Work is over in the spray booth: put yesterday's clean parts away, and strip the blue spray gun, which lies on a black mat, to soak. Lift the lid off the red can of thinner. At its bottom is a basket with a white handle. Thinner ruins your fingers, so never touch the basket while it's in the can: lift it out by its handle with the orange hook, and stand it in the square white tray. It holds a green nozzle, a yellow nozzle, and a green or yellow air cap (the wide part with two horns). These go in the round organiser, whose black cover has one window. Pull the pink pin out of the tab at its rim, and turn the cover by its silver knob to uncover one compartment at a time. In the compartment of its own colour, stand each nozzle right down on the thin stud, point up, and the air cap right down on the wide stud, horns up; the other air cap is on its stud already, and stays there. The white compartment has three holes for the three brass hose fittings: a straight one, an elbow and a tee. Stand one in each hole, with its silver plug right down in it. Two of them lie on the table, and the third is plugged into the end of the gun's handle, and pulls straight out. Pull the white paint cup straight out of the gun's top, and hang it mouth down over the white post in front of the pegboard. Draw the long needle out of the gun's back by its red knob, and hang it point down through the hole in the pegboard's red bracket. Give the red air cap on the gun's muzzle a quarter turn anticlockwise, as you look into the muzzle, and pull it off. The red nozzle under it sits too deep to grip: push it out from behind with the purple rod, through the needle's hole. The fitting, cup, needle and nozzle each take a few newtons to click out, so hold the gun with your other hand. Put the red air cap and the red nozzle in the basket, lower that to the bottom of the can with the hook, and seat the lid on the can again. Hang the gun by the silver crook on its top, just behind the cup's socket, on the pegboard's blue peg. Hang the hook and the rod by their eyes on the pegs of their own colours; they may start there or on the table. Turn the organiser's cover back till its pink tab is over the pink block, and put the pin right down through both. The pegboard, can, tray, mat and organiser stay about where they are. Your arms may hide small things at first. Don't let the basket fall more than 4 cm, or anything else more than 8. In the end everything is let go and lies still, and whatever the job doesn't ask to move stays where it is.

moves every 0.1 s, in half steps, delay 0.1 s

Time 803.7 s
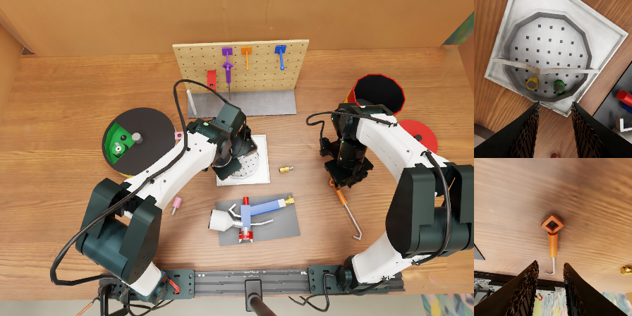C570 R572686294513593466593500537031 L491687310511599508552501415038

L513492499501502493500
L508494502
L505494502
L503494501
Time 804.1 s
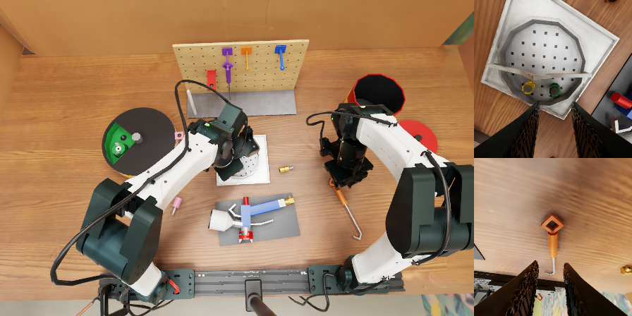C570 R572686294513593466593500537031 L493686310514599507552499414038

L501494502
L501494502
L501494502
L499494503
L499496503
L499496503
L501496502
L501496502
L501496502
L502510503502506499493
L505522504502512499493
L502524499498512501500
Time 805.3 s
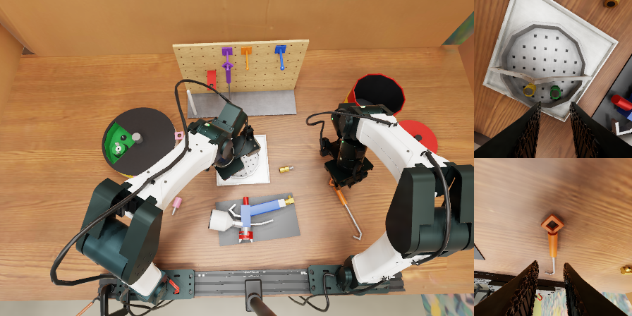C570 R572686294513593466593500537031 L494686311515598509550500414033

L500536491495510503500
L499544489493506504500
L497550486491504505500
L495548482488502507500
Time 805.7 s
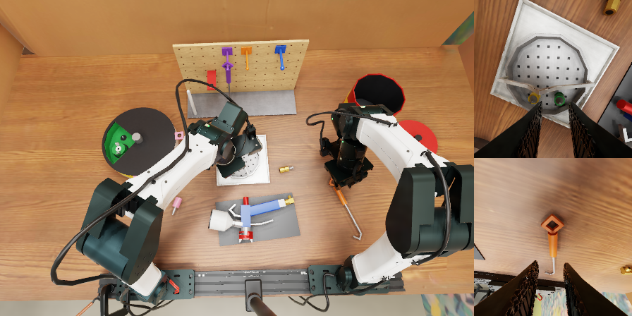C570 R572686294513593466593500537031 L495687313518598512547503412032

L495550482488502507495
L496548484490502506495
L495550487490502506500
L493552483490500506500
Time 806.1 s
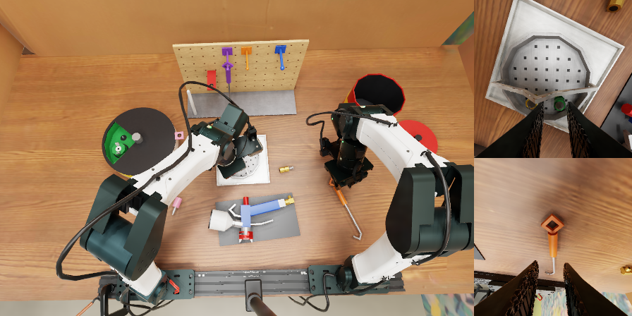C570 R572686294513593466593500537031 L495689313517598512546503411028

L493546483490500506500
L492540482488500507500
L493536483490500506500
L493534483490500506500
